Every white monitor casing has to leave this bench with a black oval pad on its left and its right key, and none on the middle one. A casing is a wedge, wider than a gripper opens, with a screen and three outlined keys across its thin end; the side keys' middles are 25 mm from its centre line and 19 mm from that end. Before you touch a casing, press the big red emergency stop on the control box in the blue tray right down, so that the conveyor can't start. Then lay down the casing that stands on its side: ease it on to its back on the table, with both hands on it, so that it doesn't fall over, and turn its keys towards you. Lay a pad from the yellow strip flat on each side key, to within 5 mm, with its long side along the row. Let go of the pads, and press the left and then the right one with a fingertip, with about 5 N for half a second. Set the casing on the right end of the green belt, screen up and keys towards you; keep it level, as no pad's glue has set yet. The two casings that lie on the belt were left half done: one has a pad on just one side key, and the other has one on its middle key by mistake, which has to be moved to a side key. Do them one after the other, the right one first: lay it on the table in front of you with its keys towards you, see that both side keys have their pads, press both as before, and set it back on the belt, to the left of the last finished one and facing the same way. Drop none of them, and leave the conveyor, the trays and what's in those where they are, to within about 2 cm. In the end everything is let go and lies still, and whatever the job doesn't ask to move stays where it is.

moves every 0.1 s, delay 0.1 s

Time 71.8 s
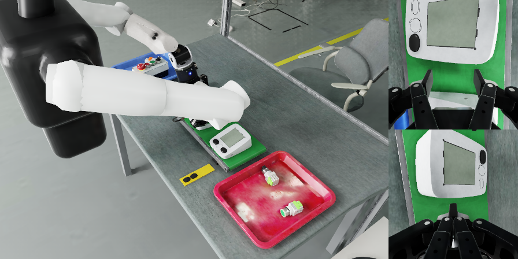C544 R521702463528585544580454539000e515616388 L507705494527595482583486553061e436625516

R492512500505499492500 L501509494
R491509502501499498500 L502505492
R496503505 L502503493e508495494
R496502503 L502502495e508493496
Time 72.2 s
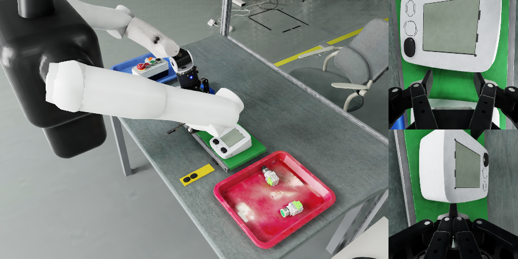C544 R520705464536579550574443536000e513621388 L507708492527595482583486553061e438626513

R497501503 L503498497
R496501504 L503499495
R495500505e498505500 L503498493
R494498506e498504500 L504497491
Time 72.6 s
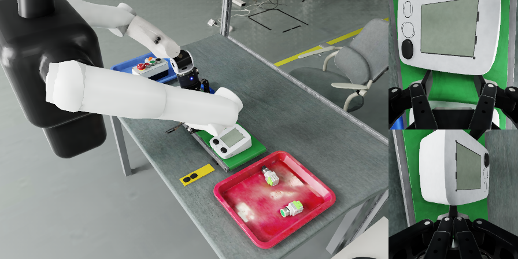C544 R520705465537579549574443535000e513621389 L507708492527595483583486553062e439625513

R493496506 L504494491
R493494506 L504492490
R493488506 L504486490e505488502
R493482505502498501500 L505480491e504484505
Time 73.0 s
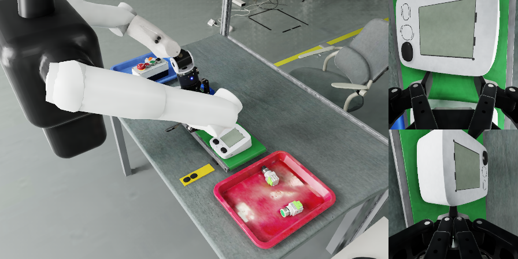C544 R520704465538579548574443535000e513622389 L507707492526595484583486553062e439624513

R493486506502498501500 L506483492
R493494506502498501500 L506492491
R492498505501498501500 L504496491
R492498505501498501500 L504496490
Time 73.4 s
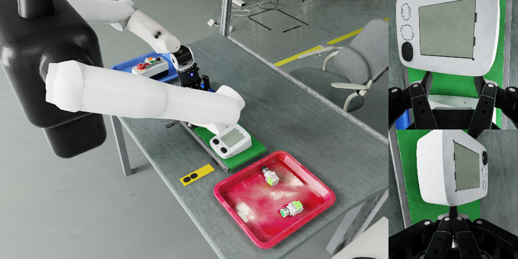C544 R520700465538579548574443535000e514619388 L507704492526595485583486553062e440621515

R492498505501497501500 L504496490
R492498505502497501500 L504496491
R492498505502498501500 L504496491
R492499505501498502500 L504496491
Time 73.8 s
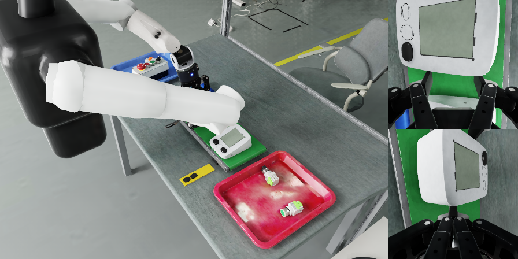C544 R520700465538579548574443535000e514619388 L507704492526595485583486553062e440621515

R492499505501498502500 L504496490
R493499505502498501500 L504496490
R493498505502498501500 L504496491
R492499505501497501500 L504496491
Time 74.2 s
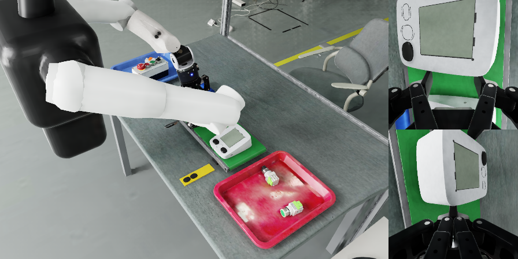C544 R520700465538579548574443535000e514619388 L507704492526595485583486553062e440620515

R492499505501497501500 L504496491
R480499497 L492496482
R467499489 L479496474
R461500485501498502500 L473497471497501500500
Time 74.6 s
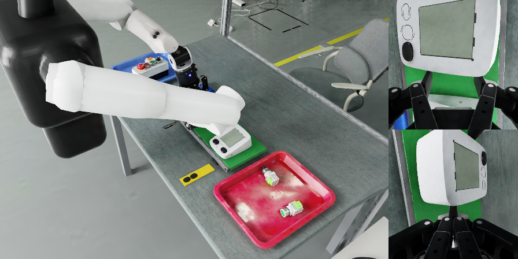C544 R517700463539579548574442535000e514620388 L504703490527595486583485553062e438620517

R460500485502498502500 L473497471497501500500
R468500490502497502500 L481497476497501499500
R468500490501497502500 L480497476497501499500
R464498487501497502500 L476496473497501499500
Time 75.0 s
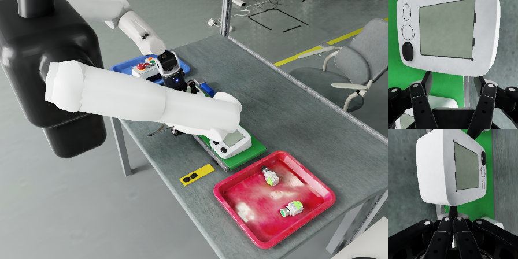C544 R506700456539579548574442535000e514622385 L493704482526596485583486554062e432621521

R467499490501497502500 L480497476497502499500
R468499491502497502500e495513495 L481496477
R464499489502496502500e494515495 L476496474498500499500
R469499491502496503500 L480497476e490512501
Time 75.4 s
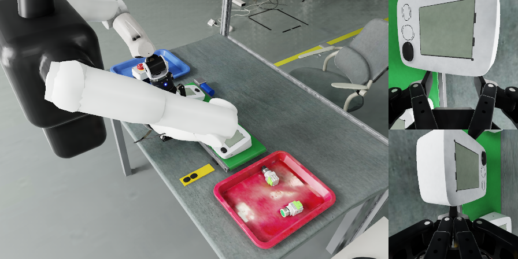C544 R496700449539579548573442535000e512625384 L483704476525596485583486554062e428623524

R472498494502492502500 L481496477497496498500e488515500
R471497494502488501500 L477495475497491498500
R475498496502486502500 L480496476497490498500
R481498500502486503500 L487496480497490498500
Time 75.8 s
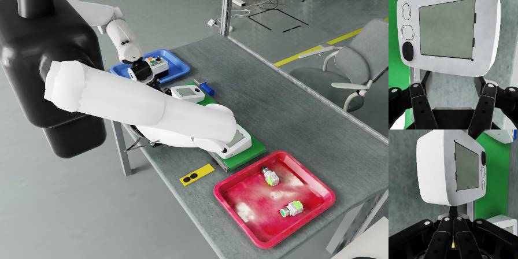C544 R488700445534579551570442543000e512627382 L472704470526596489577486562062e423628524

R486496503502486502500 L492495483497489497500
R488495505502485502500 L495494485497489497500
R489496506502485502500 L497494487497490497500
R490496506502486502500 L499494487498490497500
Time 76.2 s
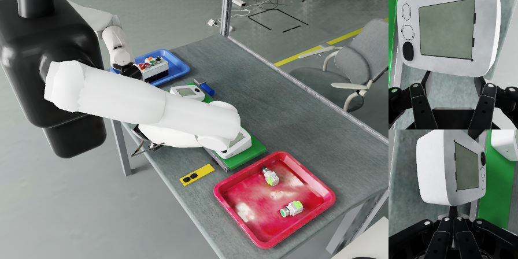C544 R486701445524579556562443554000e514623380 L466704467527596493565487574062e420633523

R491497505501486502500 L500494487498489496500
R492497504501486502500 L501493487497489496500
R491502504502486502500e502496496 L500498488498490496500
R491507504501486501500e500500497 L501502489498490496500
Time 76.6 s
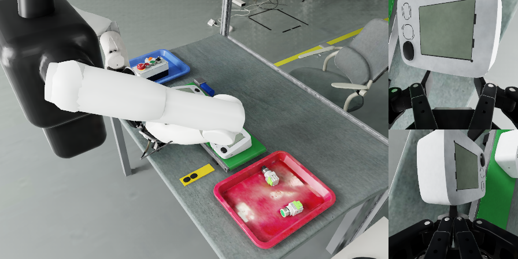C544 R485700446513579560551443564000e516619380 L462705465528596498552487585062e418638521

R490514502500492502500 L503510490498494497500e491517489
R490518501501497502500 L506515493499499497500e490516490
R488520501501497503500 L505517494
R488518501501497503500 L506515495498500497500
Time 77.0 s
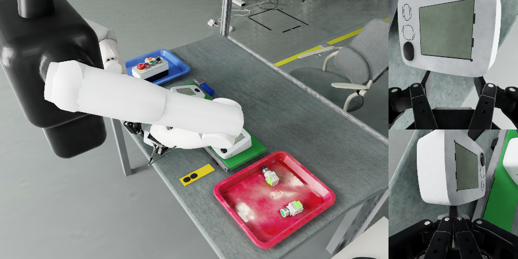C544 R486707447509579561546443568000e515621379 L461711464529596500545486588062e415643517

R489512501 L506509495498500497500
R488509501 L505504495
R489507501 L506503495
R489506500 L506502495
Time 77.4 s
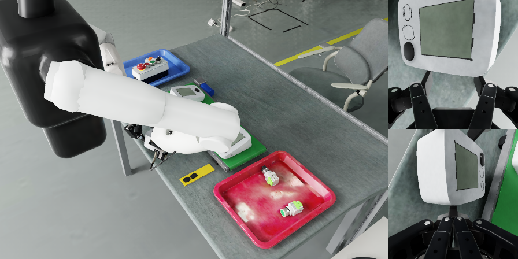C544 R486712447508579561546443568000e513624380 L461715464530596500545486588062e414645516

R490504501 L506501496
R491503500 L504500497
R492502500 L503499498
R494501499 L501499499
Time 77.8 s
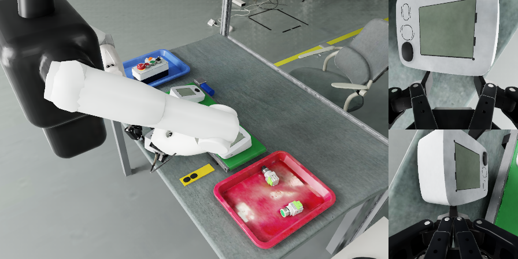C544 R485713447508579561545443568000e513625379 L461717463530595499545487588062e413646515

R496501498 L500499500
R499501496 L499499501
R502501495 L497499502
R503501495 L496499502
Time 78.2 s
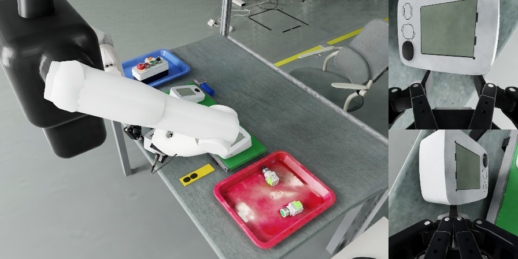C544 R485714447505578562545443568000e513625379 L460717464532595499545486588062e412646516

R502501496 L497500500
R501501498
R501501498
R501501498
R501501498
hold
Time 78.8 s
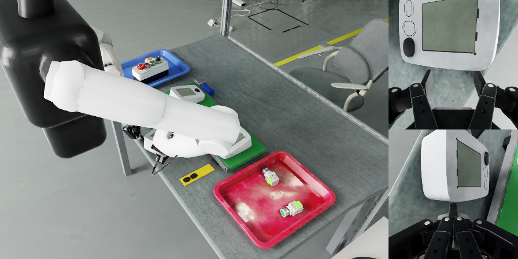C544 R485714446505578562545443569000e513625378 L460717464532595499545486588062e411646517

hold
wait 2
R499496497500506504500 L496489500501507499460
R499492494500512508500 L493479500503514498460
R498490492500515510500 L497473504504517497460
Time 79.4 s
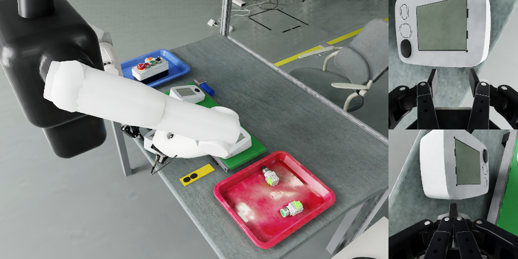C544 R486713445506579561551445566000e513625376 L458714463532595497551485585040e412644518

R499491492500516511500 L499472504503517497470
R497491493500516511500 L503471506503517497482
R496491494501515511500 L505471506504517497500
R494493495501515511500 L508472507504517496500
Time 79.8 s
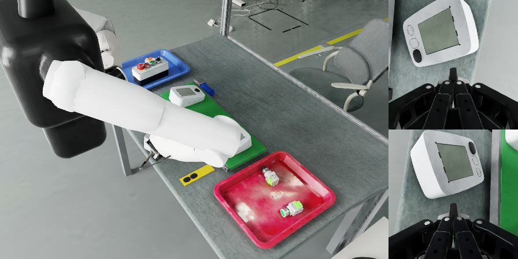C544 R485710441507580560573455552000e513625370 L457702463534594492571480568000e414635524

R493495496500515511500 L509473506503517496500
R490495497500515512500 L512476508503517497500
R490495498500515511500 L515480509504517497500
R489497499500515511500 L519485511504516496500e504479508
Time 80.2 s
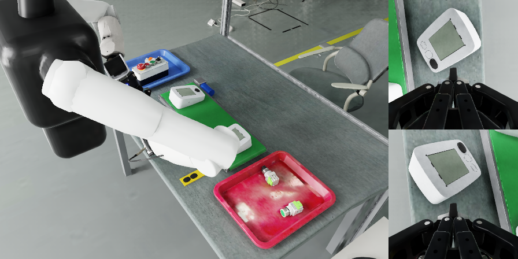C544 R482708439508581558589467533000e511628366 L460692465535593486585475546000e418625529

R487497500501515511500e489516490 L522488511503517496500e503481507
R486498500501516511500e487518490 L525493514503516497500
R485499499500516512500 L528495515503516497500
R484498501500515512500 L528498515504516496500
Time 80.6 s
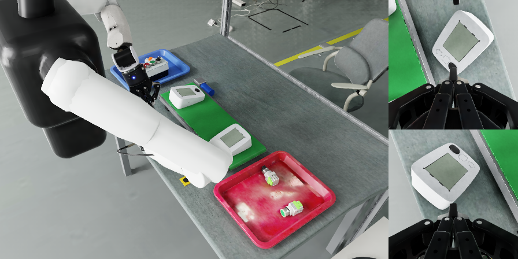C544 R478707438509582557598481511000e507634362 L468689468534592480593470521000e420617531

R484498503500514512500 L527500514504516496500
R483499503500514512500 L523505512503517497500
R483498503501515512500e478524490 L521508511503517497500
R482498503501515512500e474526488 L517514509504517497500
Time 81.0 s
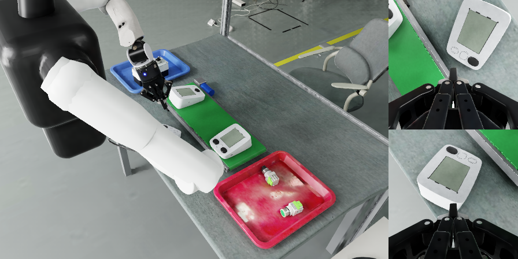C544 R473706439508583555599497489000e502640361 L477691473533591476593465496000e424612531

R481500500500515512500 L514518507504517497500
R483499502500514511500 L509520504503515498500
R486499503501511509500e475519493 L507518503502512499500
R488498503501508508500e474518490 L504516502502510499500
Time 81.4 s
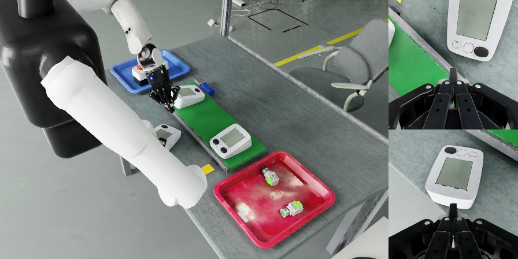C544 R467706440508584554594511468000e494648358 L482698476531591472588462472000e428612528

R489501499500505506500 L502510501501506499500
R492499501500504504500 L501508500500504500500e508496495
R494498502500505504500 L502508501501505500500e510496494
R493498503501505504500e479512494 L504506502502505499500
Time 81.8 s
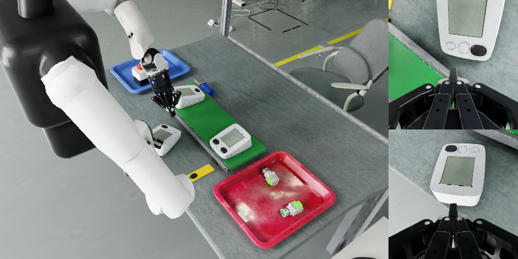C544 R464706440507584553590517461000e487653355 L483703476529591470585461463000e431613526

R494498502501504504500e476513491 L503506501501504499500
R491501499500504505500 L502506501500504499500
R494500500500504503500 L502506501500504499500
R495499502500504503500 L502507501501504500500
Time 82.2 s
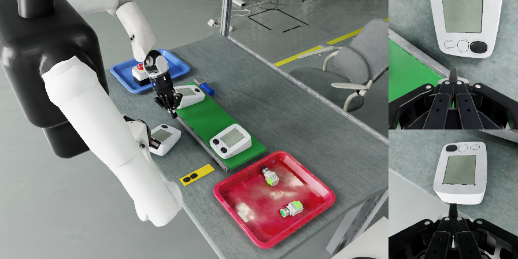C544 R462706440506584553587522456000e480656353 L484705476528591470581460457000e433613525

R497498502500502502500e479509495 L501505500
R498499501e481507494
R494502499
R498500501
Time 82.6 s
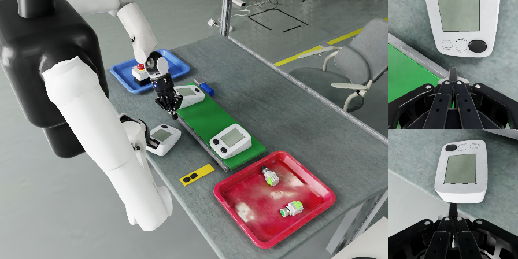C544 R461706440506585553586523454000e476658352 L484707476527591469580461454000e434614524

hold
hold
hold
hold
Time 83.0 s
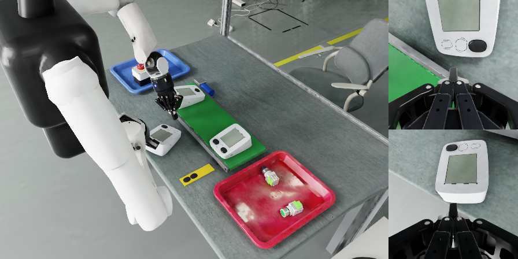C544 R461706440506585553585523453000e476658352 L484707477527591469580461454000e434614524

hold
R500508500497500506500 L500508500
R501517501493499511500 L499516500
R504520501491499512500 L498521499500499500500
R505518503491500512500e496505511 L498520498
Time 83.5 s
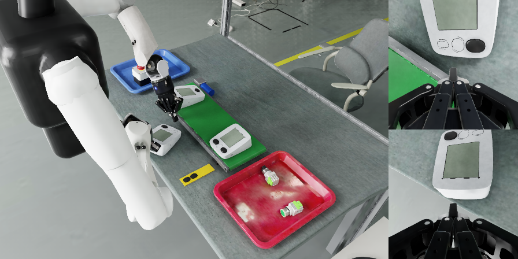C544 R460710440495588546583530452000e475659353 L484711477528591470580461455000e434616522

R504511503495500507500e493505507 L498513498
R500507504498500504500 L497508496
R502507503497500504500 L497506496
R504504505 L497504495
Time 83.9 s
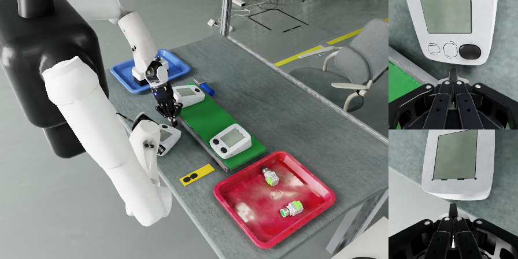C544 R461715440486591539580534450000e474660357 L483716476528591470580461455000e434620521

R504501505 L498501496
R502501504 L498500496
R503501503 L499500496
R503500504 L499499496
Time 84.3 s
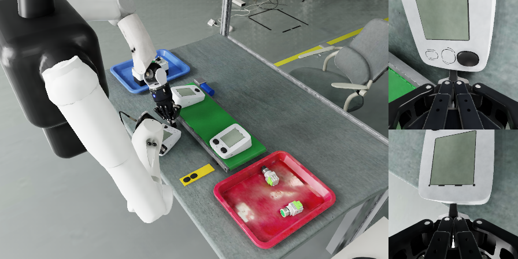C544 R462716442484591538579535450000e475660359 L482717475528591470580461455000e434621520

R504499505 L498499495
R504498505 L497497494
R504496506 L497495494
R504493506 L498492493
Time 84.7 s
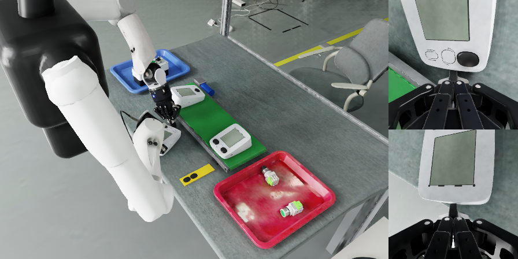C544 R462716442483591537579535450000e475660359 L482717475528592472580461455000e434621520

R505489505 L498490493
R505491505503500498500 L498493493
R506495505502501498500e498501500 L498497493
R506496504 L497499493
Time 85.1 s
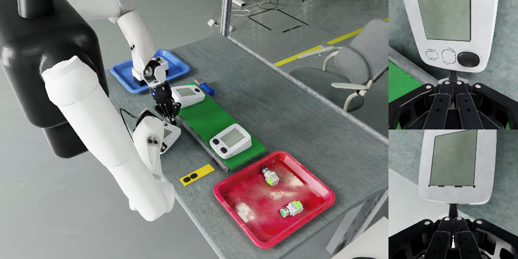C544 R462714442483591537579535450000e476660360 L483714475529592472580461455000e434619521

R504496505 L497499493
R504497505 L497499493
R504497505 L497499493
R504497505 L497499493
R505497505 L497499493
R505497505 L497499493
R505497505 L497499493
R505496505 L497499493
R505496504 L497499493
R505497504 L497499493
R508497502501494496500 L494499494499494503500
R512497500500488494500 L491499495499488505500
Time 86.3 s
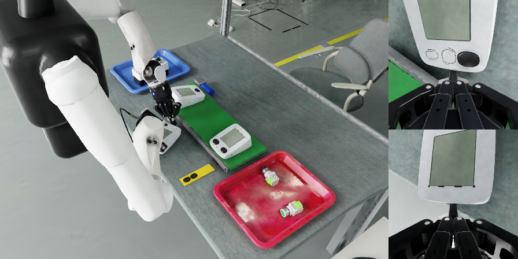C544 R462714442483591537580535451000e476660360 L482714475529592473582462457000e434619521

R517498497499486493500 L489500495499486505500
R518497497499485493500 L488500495499486505500
R517497498500485492500 L487500493499486505500
R517497499500485492500 L488500493499486505500
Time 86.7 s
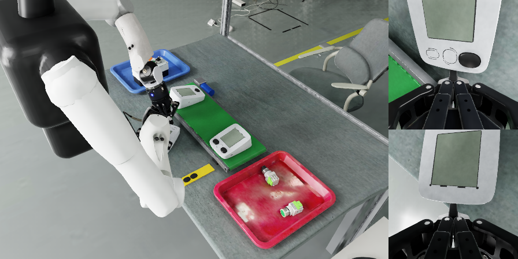C544 R466714440482594531591527469000e483657360 L480714476528594481591468475000e431621522

R517498500500485492500 L488500492498486506500
R517497501501486492500 L489499492497485505500
R517497501501485493500 L489499490497486505500
R516497502501485493500 L489500489497486505500
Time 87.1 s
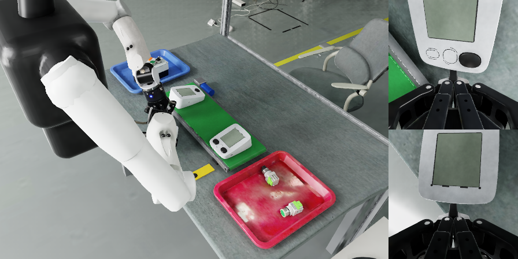C544 R471714438485595525598518491000e489653361 L476714477525596488597474497000e429624523

R516496503502485493500 L490499489497486504500
R515496504503485493500 L489499489497486505500
R516496505503485493500 L490498488496486505500
R514497505503485493500 L491498487496486504500
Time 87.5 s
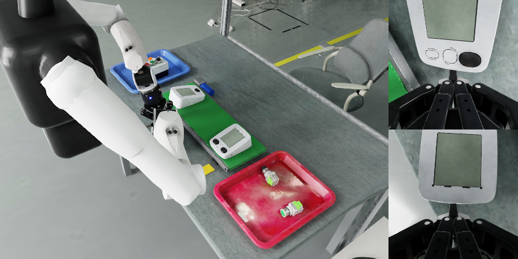C544 R477714437488597522599509514000e494649362 L472714476521598492596481519000e427628522

R514496507504485493500 L491499487496485504500
R512496507504485494500 L491499486495485504500
R513496508504485494500 L492498486495486503500
R511496509505484495500 L493497485495486503500
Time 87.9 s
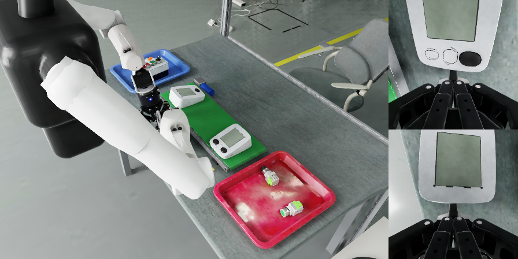C544 R483715438491597522593500536000e499645363 L468715474516598494590488542000e424631522

R510495509505484495500 L494497485495486504500
R509495509505485494500 L494497484494486503500
R508496509505485494500 L495497484494486503500e491514495
R506496510504485495500 L495497484494486504500e491514494
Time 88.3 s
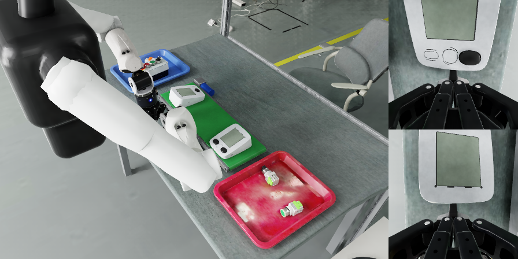C544 R488714440495597525582489556000e502641365 L465715471512599493579495561000e422635521

R505496510504485495500 L496498484494485503500
R505496511505484494500 L497498485494485503500
R503496510505486495500 L498497485494487502500
R501496509505489497500 L500496486494489501500
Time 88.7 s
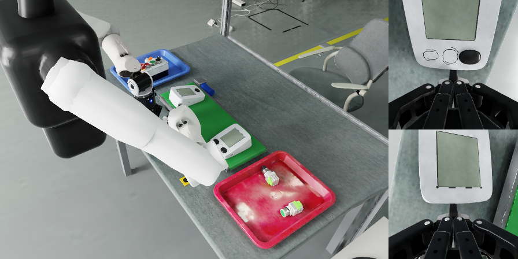C544 R492714443498596529566479572000e505638367 L462715468507599489563504578000e418639519

R499497508504490498500 L500496487495491501500
R498497508504490498500e509488508 L501497488496491500500
R498497508504490498500e511486509 L502497488495491500500
R500495509504489498500 L502496487495491500500
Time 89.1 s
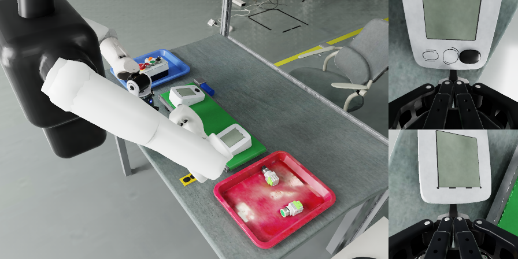C544 R494713445499594533554473580000e507635368 L461715465506599485550510586000e416642518

R498496506503493499500 L504496491496494499500
R495498504502498501500 L504496493497498499500
R494499503e503496504 L505496496
R493499502e503496504 L506496497
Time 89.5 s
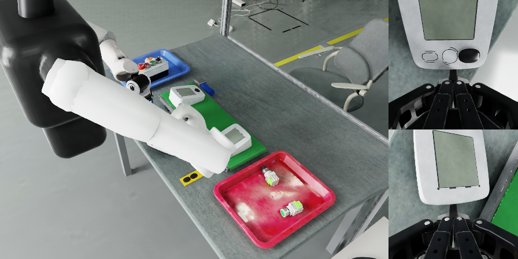C544 R496713447500594535547469582000e509632369 L460715463505598482544514589000e415644517

R494497503 L506496497
R493498503 L506497497
R493498503 L506497497
R493498503 L505496497
R493498503 L505496497
R493498503 L505496497
R493498503 L505496497
R493498503 L505497498
R493498503 L505497498
R493498503 L505497498
R495498505503492500500 L504497493497494499500
R497498508505486498500 L503496489495487500500
